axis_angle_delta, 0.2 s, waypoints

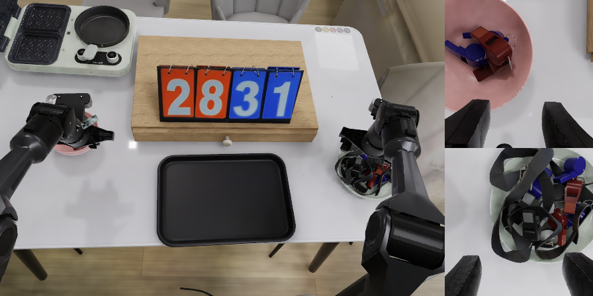R 362 -451 140, 18 -21 -96, -52 -85 9, 64. L 422 225 110, 35 -1 -94, -6 -100 -1, 37. Camera -9 -8 869, 47 -11 -88, -6 -99 10

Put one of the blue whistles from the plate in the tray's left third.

right position: 0.4 -0.5 1.1; rotation: -0.69 -0.71 0.18 2.9; gripper: 6.5
left position: 0.1 -0.2 0.9; rotation: -0.39 -0.91 0.13 1.2; gripper: 3.8
